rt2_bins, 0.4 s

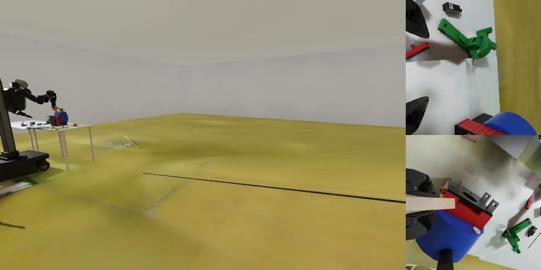R 405 -207 334, 20 43 -88, 82 41 39, 20. L 272 239 147, 82 -9 -56, -11 -99 -1, 92. Camera -1644 -3842 562, 90 38 -21, 39 -92 0

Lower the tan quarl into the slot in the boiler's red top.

0 143 191 156 182 182 92 255 128 128 128 128 128 128 0
